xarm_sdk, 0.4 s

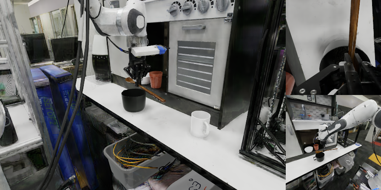R 611 232 152, 1 2 -100, -95 32 0, 11. Camera 56 -327 398, 67 65 -36, 68 -73 -3
arm.set_servo_cartesian([610.6, 231.6, 151.7, 179.9, 1.2, -108.6])
arm.set_gripper_position(106)

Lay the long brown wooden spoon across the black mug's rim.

arm.set_servo_cartesian([634.3, 288.1, 138.2, 179.7, -0.6, -109.7])
arm.set_gripper_position(3)
